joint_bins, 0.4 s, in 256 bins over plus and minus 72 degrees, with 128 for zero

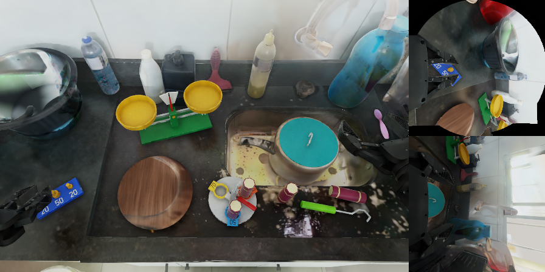R joints 4 -11 -13 -159 -30 75 -6, 477 -221 198, 95 16 -26, 16 -99 1, 108. L joints 45 43 63 -122 48 54 -28, 337 574 77, 76 -4 -65, -6 -100 0, 33. Camera 140 162 691, 50 -1 -87, -1 -100 0

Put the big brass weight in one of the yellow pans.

128 128 128 128 128 128 128 255 125 127 116 134 123 118 131 80
